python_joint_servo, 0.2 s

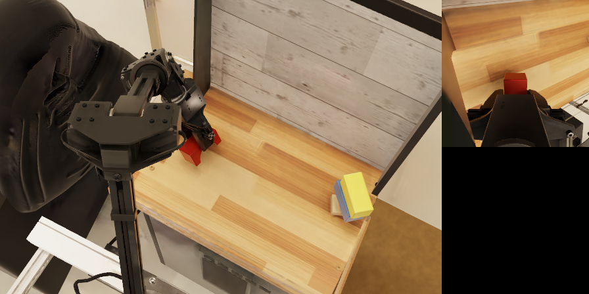R joints 27 29 14 -21 66 51, 294 93 55, -10 -44 -89, -19 -87 45, 31. Camera -23 -123 880, 36 19 -91, 48 -88 0
arm.servo_j([0.470, 0.499, 0.237, -0.375, 1.152, 0.895])
arm.gripper.move(0.031)

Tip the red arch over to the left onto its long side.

arm.servo_j([0.447, 0.506, 0.276, -0.452, 1.200, 0.936])
arm.gripper.move(0.020)
